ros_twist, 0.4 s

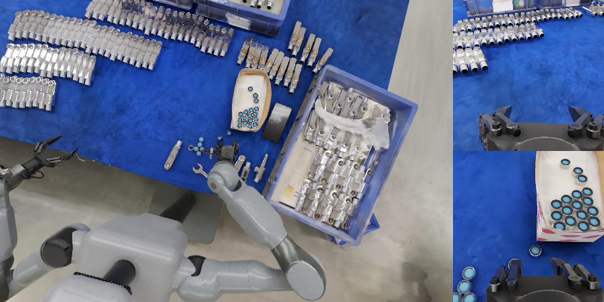R 485 -195 77, 49 9 -87, 18 -98 0, 45. L 292 450 120, 75 -32 -58, -37 -93 3, 89. Camera 398 -209 1053, 4 1 -100, 26 -97 0

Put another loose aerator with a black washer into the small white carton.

right_twist: {linear: {x: 0.007, y: 0.003, z: -0.013}, angular: {x: 0.01, y: 0.00, z: -0.01}}
right_gripper: {position: 0.045}
left_twist: {linear: {x: 0.000, y: 0.000, z: 0.000}, angular: {x: 0.00, y: 0.00, z: 0.00}}
left_gripper: {position: 0.089}
